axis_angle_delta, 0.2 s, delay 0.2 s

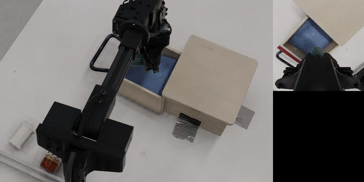R 336 42 144, -8 -6 -100, -71 -69 10, 20. Camera -9 -109 867, 35 18 -92, 45 -89 0

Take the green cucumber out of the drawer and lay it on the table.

position: -5.9 -0.7 0.5; rotation: 0.40 -0.91 0.09 1.9; gripper: 0.9
